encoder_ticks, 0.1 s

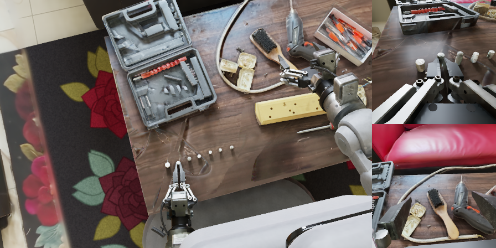R joints -90 69 25 115 19 -27 8, 419 -216 194, 80 11 -59, 14 -99 0, 88. L joints 76 -60 40 -70 -13 -42 -53, 219 121 19, 93 -16 -34, -17 -99 0, 8. Camera 150 118 1274, 14 -3 -99, -22 -98 0
1021,2838,2334,3352,2270,1741,2135,88,2918,1365,2507,1250,1905,1567,1446,8

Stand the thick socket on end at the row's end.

1021,2838,2334,3352,2270,1741,2135,88,2913,1353,2505,1271,1902,1559,1450,0
